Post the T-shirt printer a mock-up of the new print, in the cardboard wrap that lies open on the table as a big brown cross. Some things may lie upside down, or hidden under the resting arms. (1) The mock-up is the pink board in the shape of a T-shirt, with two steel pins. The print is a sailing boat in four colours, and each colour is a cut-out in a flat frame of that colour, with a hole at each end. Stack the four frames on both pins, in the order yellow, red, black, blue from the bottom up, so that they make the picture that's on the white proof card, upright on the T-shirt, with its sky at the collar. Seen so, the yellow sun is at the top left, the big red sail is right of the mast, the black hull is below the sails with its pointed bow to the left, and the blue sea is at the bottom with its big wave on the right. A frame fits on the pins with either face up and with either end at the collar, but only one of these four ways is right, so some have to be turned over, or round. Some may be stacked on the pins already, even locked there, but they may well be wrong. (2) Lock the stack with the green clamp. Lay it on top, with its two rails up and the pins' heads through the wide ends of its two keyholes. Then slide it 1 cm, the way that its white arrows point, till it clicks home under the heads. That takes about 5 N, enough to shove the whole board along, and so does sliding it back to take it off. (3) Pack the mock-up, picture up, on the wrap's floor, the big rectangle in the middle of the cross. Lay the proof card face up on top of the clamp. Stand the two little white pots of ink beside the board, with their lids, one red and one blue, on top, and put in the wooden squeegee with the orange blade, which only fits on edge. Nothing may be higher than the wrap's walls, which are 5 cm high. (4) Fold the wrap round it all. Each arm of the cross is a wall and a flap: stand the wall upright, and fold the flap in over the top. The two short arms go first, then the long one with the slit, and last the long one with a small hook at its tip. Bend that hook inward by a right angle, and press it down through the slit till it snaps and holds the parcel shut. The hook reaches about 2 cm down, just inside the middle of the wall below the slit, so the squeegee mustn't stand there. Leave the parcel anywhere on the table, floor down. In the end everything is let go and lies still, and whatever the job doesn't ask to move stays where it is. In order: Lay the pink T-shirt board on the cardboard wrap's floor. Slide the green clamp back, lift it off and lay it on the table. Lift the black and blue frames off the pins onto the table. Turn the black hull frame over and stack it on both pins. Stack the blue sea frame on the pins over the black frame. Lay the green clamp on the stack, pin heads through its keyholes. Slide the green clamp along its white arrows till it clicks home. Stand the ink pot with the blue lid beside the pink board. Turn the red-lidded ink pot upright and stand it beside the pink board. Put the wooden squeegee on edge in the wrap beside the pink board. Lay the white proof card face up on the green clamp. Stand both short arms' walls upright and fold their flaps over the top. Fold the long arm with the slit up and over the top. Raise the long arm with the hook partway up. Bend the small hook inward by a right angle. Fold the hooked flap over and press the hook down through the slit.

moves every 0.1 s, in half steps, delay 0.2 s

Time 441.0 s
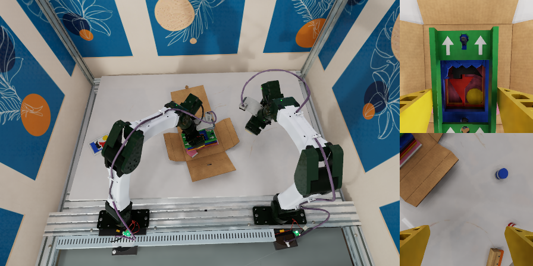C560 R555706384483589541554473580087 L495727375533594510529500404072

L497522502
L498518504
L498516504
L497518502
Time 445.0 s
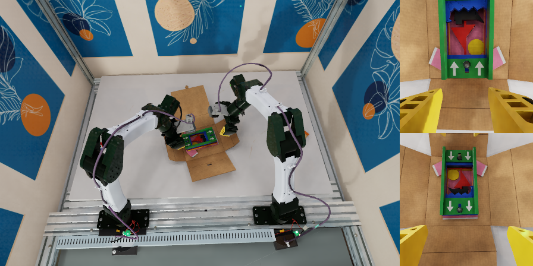C560 R515716384441579488474496597093 L474724370532594509528500404053

R493544481490496504500 L497492499
R492538484493496504500 L498492501
R491536482493496504500 L499490503
R491538482492496503500 L498490501
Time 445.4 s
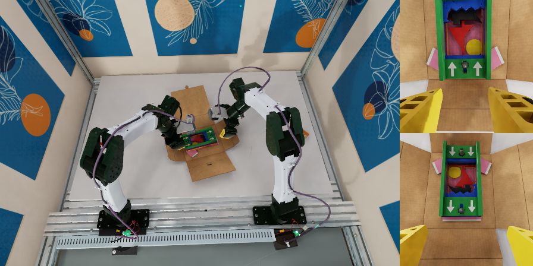C560 R515721383440579487474497596093 L475724370532594508528499404053

R491536482492496503500 L498492501
R491532482490496504500 L498494501
R493526481490496504500
R492522479492496503500
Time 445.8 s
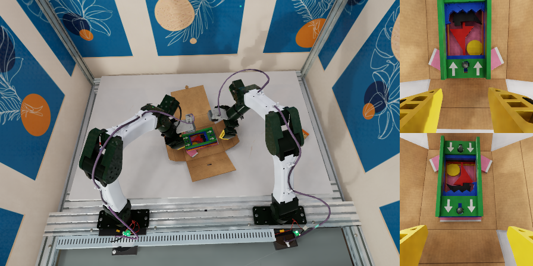C560 R515723384440579487474496596093 L474723370533594509528500404053

R494520478492496503500
R494518478492496503500
R494518478492496503500
R494514483492496503500
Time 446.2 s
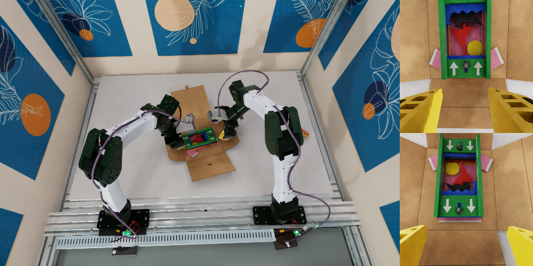C560 R515724383440579486474497596093 L474723370533594510528500404053

R494510487494496501500
R497506492
R500500496
R501498497
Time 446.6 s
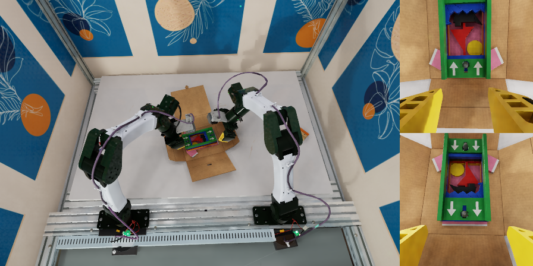C560 R514726382439578483472499596093 L474723370533594510528500404053

R502498496
hold
hold
hold
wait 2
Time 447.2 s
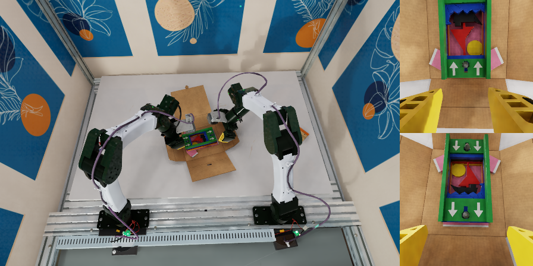C560 R514726381439578482471500596093 L474723370533594510528500404053

hold
hold
hold
R490518499503502501500 L503514501
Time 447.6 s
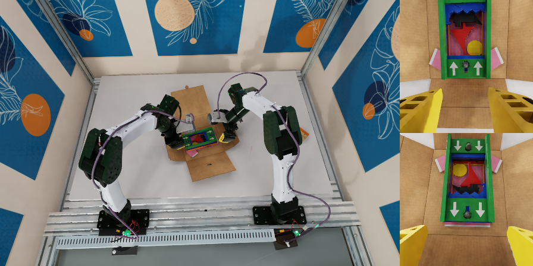C560 R514726381440578482471500596093 L474723370533594510528500404053

R482532497 L504522500498500501500
R476544496 L507528500
R479534501 L508524502
R488534507504506502500 L508526502
R495532510504508502500 L507530500
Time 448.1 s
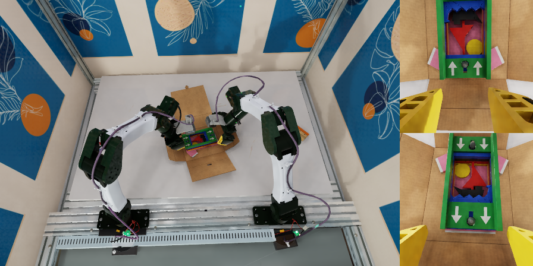C560 R512730379440578481470500595093 L474724370533594510528500404053

R495532508503506501500 L506532499
R495530510503506501500 L506532499
R494528509503506501500 L506532499
R494528506 L506532499494500501500
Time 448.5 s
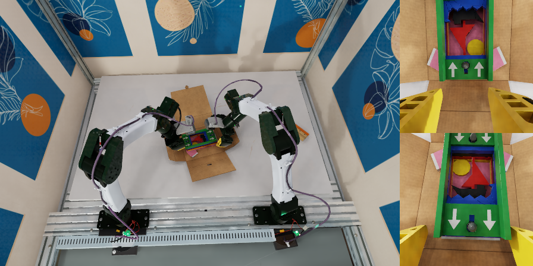C560 R511734379439578482471499596093 L474725370533594511528501404053

R496528505 L506532499494500501500
R496526505 L506532499494500501500
R496520505 L505528497
R496514505 L505524497
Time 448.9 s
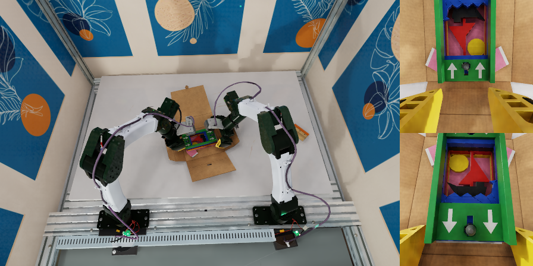C560 R511737379439577482471499596093 L475727370533594511528501404053

R496510505 L505522497
R498510504 L505522497
R498510504 L505522497
R498510501 L505518497
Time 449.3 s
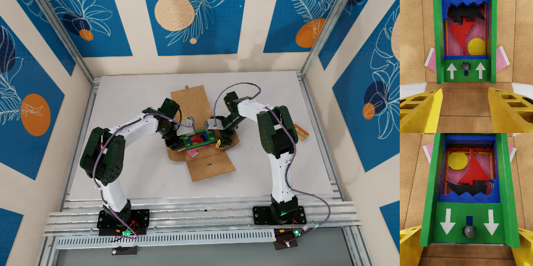C560 R511737380439577483472499596093 L475728370533594510528501404053

R498506501 L505508497
R500504500 L505502497
R501504502 L504498500
R502504499
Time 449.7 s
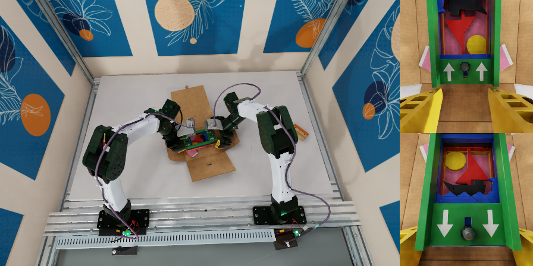C560 R511738380438577484473499596093 L475730370532594509528499404053

R502504499
R502504499
R502504499
R502504499
R502504499
R502504499
R502504499
R502504499501498497476
R502504499501498497476
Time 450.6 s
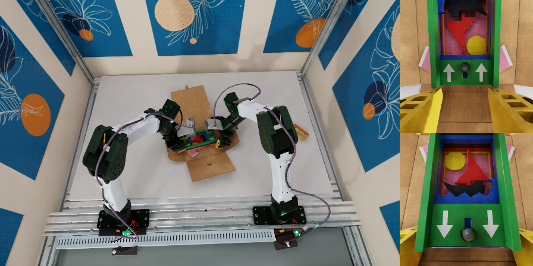C560 R510738380438577484474499596093 L475730370533594508529499404053

R503504501501498497487
R504504502503500498490
R504504502503500498490
R504504502502500499490
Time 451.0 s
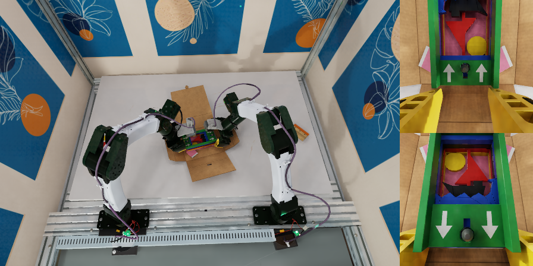C560 R510738379438577483474499596080 L475730370533594508529499404053

R504504500 L506498501
R504504500 L512498504
R504504500 L517498504
R503504501 L517500504
R503504501 L515500502
R502504499 L518498503
L522496505
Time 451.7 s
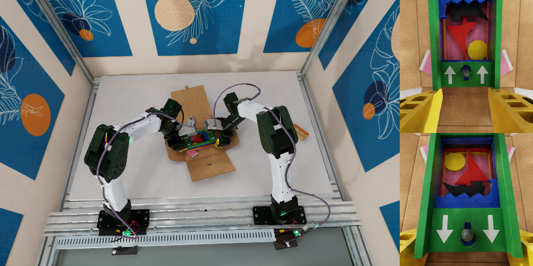C560 R510738379438577483474499596080 L476730371532594508529498404053

R500504500 L526496508
L526496508
L526494508505500497500
L527492509506500494500
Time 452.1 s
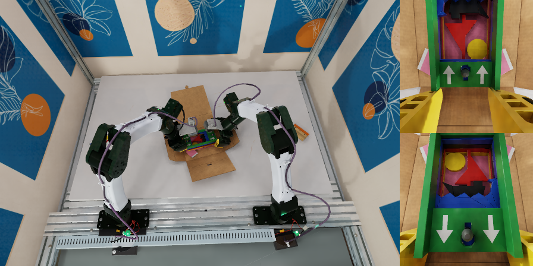C560 R510738379438577483474499596080 L476731370530595506529497404053

L527492509506502494500
L527492509506502494500
L527492509507502493500
L527492509507502493500
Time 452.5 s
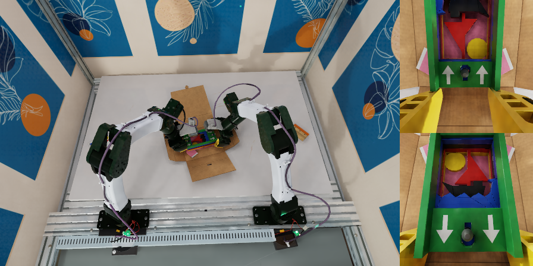C560 R510738379438577483474499596080 L476731370529596506529497404053

L524492509506502491500
L525492510506502491500
L525492510506502491500
L525492510506502491500
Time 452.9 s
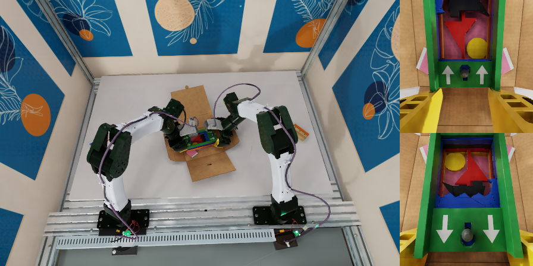C560 R510738379438577483474499596080 L476731370528596506529498404053

L525492510506502491500
L525492510506502491500
R503504501 L508492505506500491500
R507504503 L493492504506500491500
R509504504 L487494501506500491500
R508504502 L494492501506502491500
R508504502 L504488502506502491500
R507504503 L509484506506502491500
R507504503 L511484510506502491500
R504504502 L514482510506502491500
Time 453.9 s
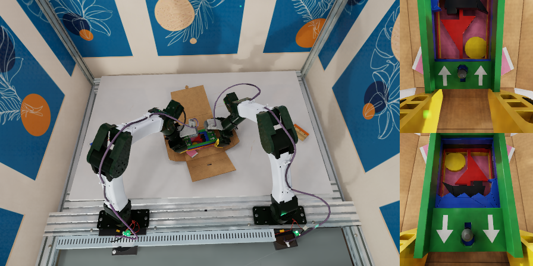C560 R510738379438577483474499596080 L476732370529596506529497404053

R502504499 L518482510506502491500
L522482512506502491500
R500504500 L525482513506502491500
L527482514506500491500
L530482514506500491500
L530482514506500491500
R499504498 L531482516508502490500
L531482516507502489500
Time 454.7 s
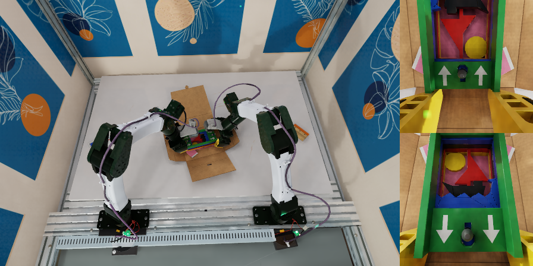C560 R510738379438577483474499596080 L476732370527596505530497405053

L531482516509502488500
R499504498 L531482516509502488500
R499504498 L531482516509502488500
L531482516509502488500
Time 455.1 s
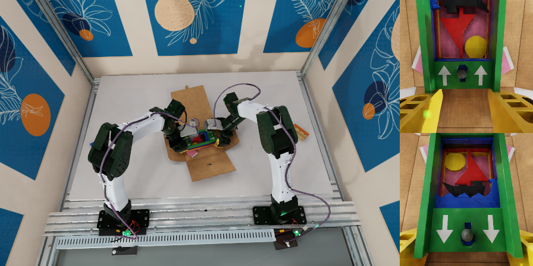C560 R510738379438577483474499596080 L476732370527596505530497405053

L531482516509502488500
L531482516509502488500
R499504498 L531482516509502488500
L531482516509502488500
L531482516509502488500
R499504498 L531482516509502488500
R503504501 L512482512509502488500
R507504503 L495484508509500488500
R509504504 L485484507509500488500
R508504502 L494484506509502488500
R508504502 L506478506510504489500
R507504503 L510476508508502490500
R507504503 L510476513509502492500
R506504501 L516476514509502492500
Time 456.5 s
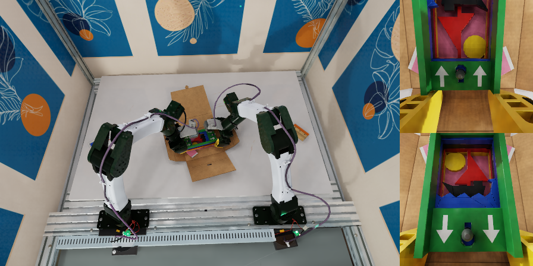C560 R510738379438577483474499596080 L476733369528596505530496405053

R502504499 L518476515509502492500
L521476515509502492500
R500504500 L525476518509502492500
R500504500 L528476518508502490500
R499504498 L530476519510502489500
R499504498 L533476519509502488500
R497504499 L536476520509502488500
R497504499 L536476520509502488500
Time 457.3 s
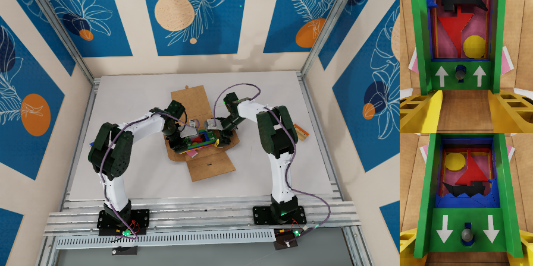C560 R510738379438577483474499596080 L476733369527596505529496404053

R499504498 L536476520510502486500
R499504498 L536476520512500485500
R499504498 L529480517510500486500
R497504499 L524484516507500489500
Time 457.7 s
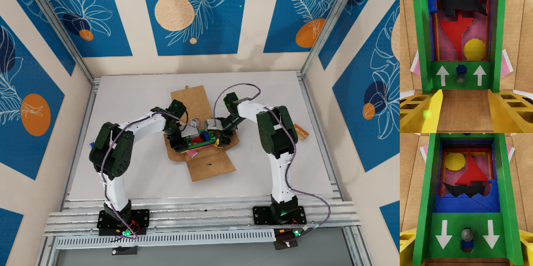C560 R510738379438577483474499596080 L478732370527596505529497404052

R497504499 L524482516509500488500
R497504499 L522482517509500488500
R497504499 L521484515507500489500
R497504499 L521484515507500489500
R497504499 L522484517507500489500
R497504499 L521484515507500489500
R497504499 L521484515507500489500
R497504499 L522484517507500489500
R497504499 L522484517507500489500
R497504499 L500480507506500494500
R497504499 L478476499502500499500
R497504499 L478446499
R497504499 L479416497
R497504499 L481392495
R497504499 L451402500507488500500
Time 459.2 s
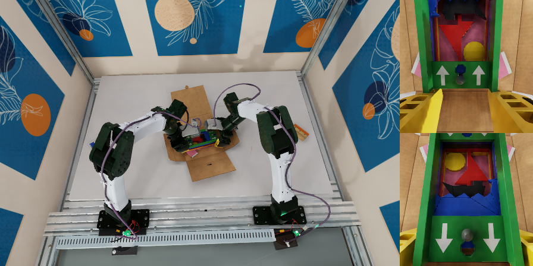C560 R510738379438577483474500596080 L478730370527596504529496404052

R497504499 L411430496509474504500
R497504499 L388470478499468510500
R497504499501498497514 L370494479497462514500
R499504498501498497514 L368498485500458514500
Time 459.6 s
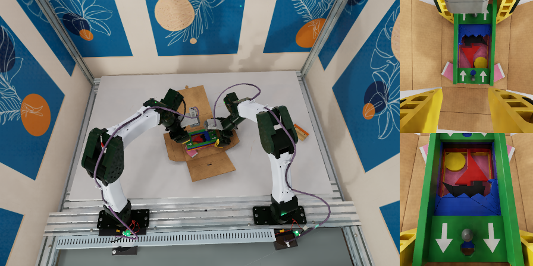C560 R510738379438577483474500596080 L478716374535593515533503406052

R499504498501498497510 L379498488502462515500
R504486495 L377490496507460515500
R508468497498500497500 L373486501509458515500
R508460497 L381492498508460516500
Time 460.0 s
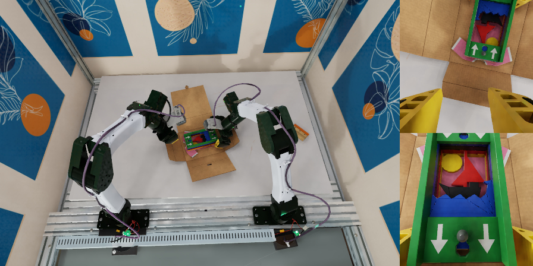C560 R510738381437576485474497596092 L464713374532592522551503414052

R513442499 L376492497509458515500
R515424502 L375492495509456515500
R514416508 L381496494508460516500
R517402513504502507500 L379492495508458516500
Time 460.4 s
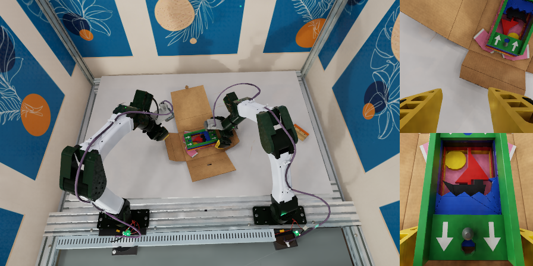C560 R511738379440578482473501596092 L452710376529590533565507425052

R523392514505502509500 L376492494509456515500
R521392515505502509500 L383496490508458516500
R530386519505504509500 L409500486503470517500
R538384516505504509500 L437506482499480517500
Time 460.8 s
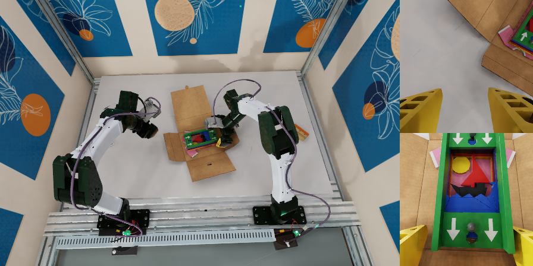C560 R512732379441579481472502596092 L439708378522588543578511439052

R550398535503514505500 L451512478496486517500
R559412553503524501500 L453514477496488517500
R559428562503528498500 L453514477496488517500
R562442565501534497500 L454514475494488518500
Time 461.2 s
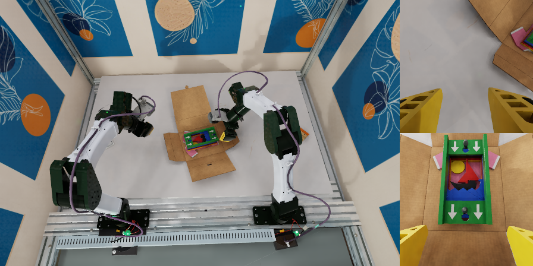C560 R518724384441579485476500597092 L437707379520587546580512442052

R563456567495538496500 L459510479495490515500
R558466563493538497500 L469506484496494512500
R562474565492540495500 L481508484494498509500
R564474566492542495500 L491510485493500504500
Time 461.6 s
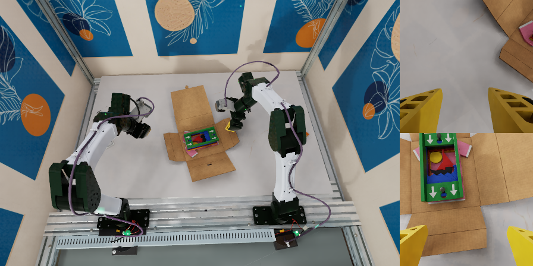C560 R526719395442582497490497599092 L432707378514587547582516446052

R559472565493538497500 L495508489495502503500
R563470567494540499493 L499504494
R565472568494542499493
R561472561494540499500
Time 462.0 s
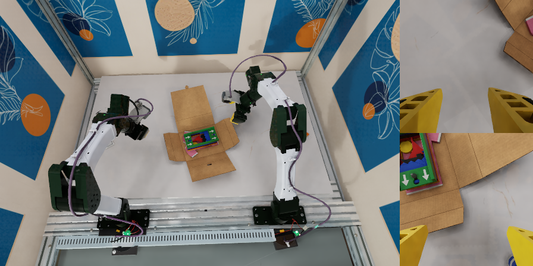C560 R533719406446584505506498600089 L431708376511589545582517446052

R563470564494542499482
R565470568494544499482 L504498502
R561472561496540500491 L503498501
R566476561496542500481 L501498502
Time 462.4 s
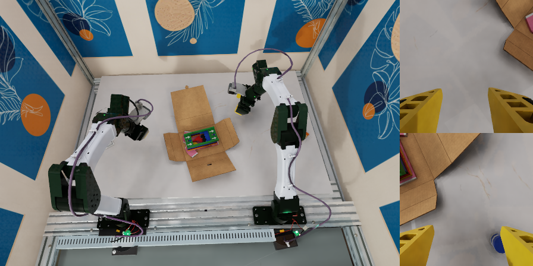C560 R541719417450585514523497597068 L431708376511589544582517445052

R565478556494542501482
R561478554497540502491
R546494533495530503500
R533506512495520503500
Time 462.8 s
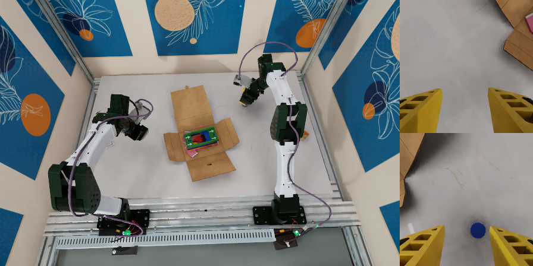C560 R549719427455586523539496592051 L431708376511589544582517445052

R522512505498514504500
R518514503499510506500
R517506508501510506500
R516486518509508506500
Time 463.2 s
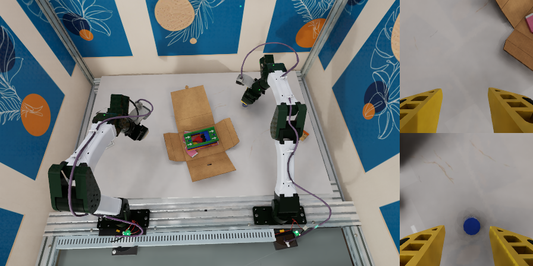C560 R551726426457588520544501590050 L431708376511589544582517445052

R516482518510508505500
R517486516508508505500
R517484516508508505500
R516476518509508506500
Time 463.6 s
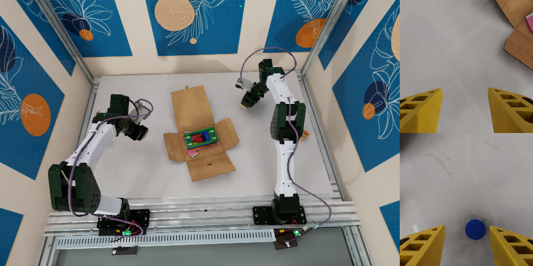C560 R551730426457588519544502590050 L431708376511589544582517445052

R515474517509508506500
R516472514508508505500
R515468512506508506500
R516464514506508506500
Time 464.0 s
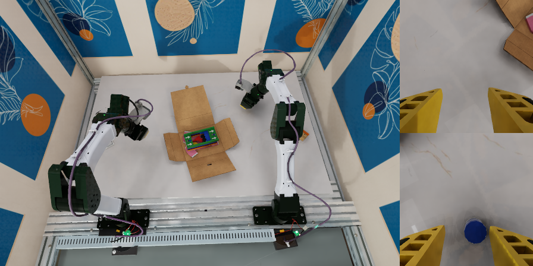C560 R551731427457588520544501590050 L431708376511589544582517445052

R515464512506508506500
R515464512506506506500
R515464512508506505500
R510464513508504505500
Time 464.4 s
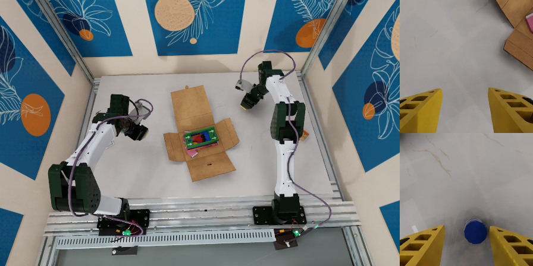C560 R551731427458588521545501589050 L431708376511589544582517445052

R502466511508502505500
R495466508508500505500
R492474503505498504500
R494478501
